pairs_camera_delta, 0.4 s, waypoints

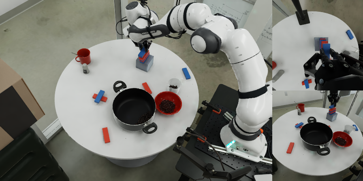R 49 -257 1480, 20 51 83, 87 30 -39, 30. Camera 1243, 1 -57 -82

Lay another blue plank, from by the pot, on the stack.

position x=+1 y=+3 z=+5 rotation rx=+0.0 ry=-0.1 rz=+0.2 grip=-30
